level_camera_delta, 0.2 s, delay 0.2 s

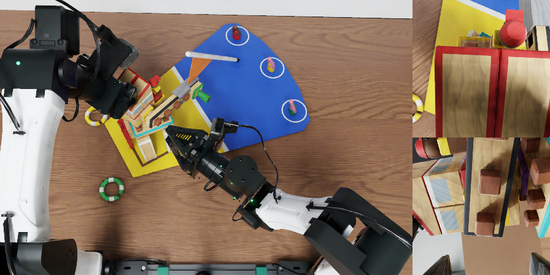R -53 699 270, -81 -1 59, -8 99 -9, 46. L -153 620 336, 33 87 37, 80 -5 -60, 77. Camera 893, 3 93 36, 100 -3 0

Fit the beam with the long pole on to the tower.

R502508469555523448501 L501490499503500500501
